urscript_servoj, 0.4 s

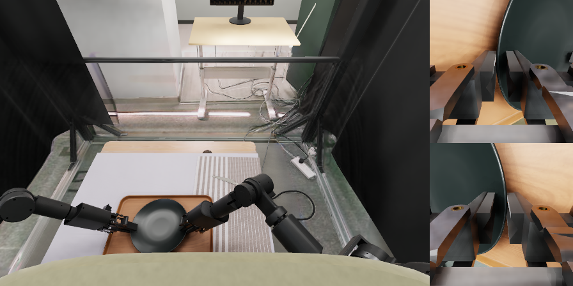R joints -73 105 56 -74 20 75 43, 391 106 37, 7 52 -85, -12 -84 -53, 12. L joints -89 -42 127 -112 -66 54 -37, 391 306 35, 8 -60 -80, 11 -79 60, 10. Torso joints 53. Base. Camera 120 0 786, 67 0 -74, 0 -100 0
servoj([-1.2818, 1.8377, 0.9760, -1.2997, 0.3529, 1.3024, 0.7495]) # right
rq_move(216) # right
servoj([-1.5473, -0.7250, 2.2183, -1.9528, -1.1504, 0.9338, -0.6387]) # left
rq_move(223) # left
set_torso([0.053])
set_base([0.000, 0.000, 0.0000])

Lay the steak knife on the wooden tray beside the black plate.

servoj([-1.2426, 1.8127, 0.9241, -1.2838, 0.4011, 1.2845, 0.7829]) # right
rq_move(162) # right
servoj([-1.5540, -0.7289, 2.2191, -1.9449, -1.1539, 0.9378, -0.6410]) # left
rq_move(163) # left
set_base([0.000, 0.000, -0.0001])
